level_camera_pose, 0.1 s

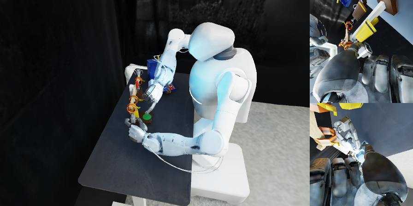R -39 735 747, -51 82 -26, 37 49 79, 52, tips -59 -62 200, -56 -123 201, -27 -76 98, -7 -80 92, 11 -87 83. L -134 824 752, -25 18 95, -97 0 -25, 38, tips -50 73 198, -49 120 198, -22 76 100, -3 78 94, 16 85 83. Camera 973, 0 67 74, 100 0 0
R490684437449582474537549579052t500500500i500500500m500500500r500500500l500500500 L467706438475518595403500475038t500500500i500500500m500500500r500500500l500500500

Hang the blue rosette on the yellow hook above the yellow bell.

R490684437448582474537549579055 L468703426476518595403501475041
